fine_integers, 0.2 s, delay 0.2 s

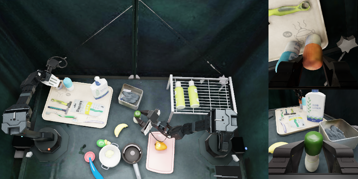R 139 -23 89, 53 82 -22, 84 -54 0, 36. L 336 467 80, 35 -16 -92, 42 91 0, 37. Camera -297 3 1304, 44 0 -90, 3 -100 1
13894,-2301,8868,-18192,-9959,-14537,3553,33594,46695,7957,5952,26838,-1157,3708

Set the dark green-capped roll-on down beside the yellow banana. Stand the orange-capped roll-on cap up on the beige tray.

13987,-2303,8831,-18202,-9973,-14527,5488,33703,46547,7890,5965,26886,-1196,5472
